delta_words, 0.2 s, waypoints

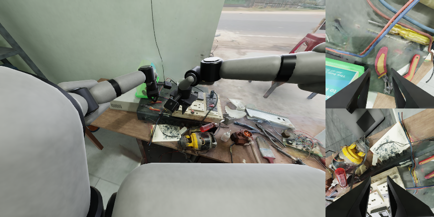R 83 396 368, -4 100 -5, -77 0 64, 31. L -53 468 537, 10 99 10, 10 9 -99, 39. Base. Camera 606, 0 72 69, 100 0 0

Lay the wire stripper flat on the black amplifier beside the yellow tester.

R right 0 tipaway 0 open 1 L left 2 up 27 near 11 tipnear 1 open 1 B500500500
